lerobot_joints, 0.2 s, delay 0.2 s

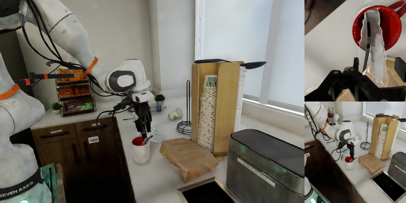R joints -47 -4 44 -144 -7 145 54, 478 -44 157, 6 -10 -99, 80 60 -1, 62. Camera 148 -605 496, 53 80 -27, 82 -57 -6
{"j1.pos": -47.1, "j2.pos": -4.2, "j3.pos": 43.7, "j4.pos": -143.7, "j5.pos": -6.5, "j6.pos": 145.3, "j7.pos": 54.4, "grip.pos": 70}

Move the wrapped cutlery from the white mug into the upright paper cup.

{"j1.pos": -47.8, "j2.pos": -1.2, "j3.pos": 44.1, "j4.pos": -143.8, "j5.pos": -12.0, "j6.pos": 147.9, "j7.pos": 59.3, "grip.pos": 70}
